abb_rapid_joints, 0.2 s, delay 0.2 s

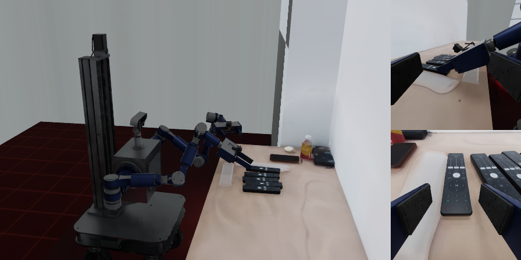R joints 0 105 55 -66 5 100 39, 678 -61 36, 86 -4 -50, -4 -100 1, 61. L joints -150 -103 88 -107 -57 90 15, 571 98 122, 36 -93 0, -93 -36 0, 86. Torso joints 0. Base. Camera 772 -1819 856, -20 92 -34, 98 21 0
T_ROB_R: MoveAbsJ [0.1,104.6,54.7,-65.7,4.9,99.7,38.9], vmax, fine, tool0;
T_ROB_R: g_MoveTo 61.5;
T_ROB_L: MoveAbsJ [-150.3,-103.2,88.2,-107.2,-57.3,90.4,14.6], vmax, fine, tool0;
T_ROB_L: g_MoveTo 86.0;
Set_torso [0.1];
Set_base [0.0,0.0,0.0];

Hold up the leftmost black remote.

T_ROB_R: MoveAbsJ [-0.8,104.4,54.2,-66.1,4.8,99.2,39.2], vmax, fine, tool0;
T_ROB_R: g_MoveTo 60.5;
Set_base [-0.2,0.0,0.0];
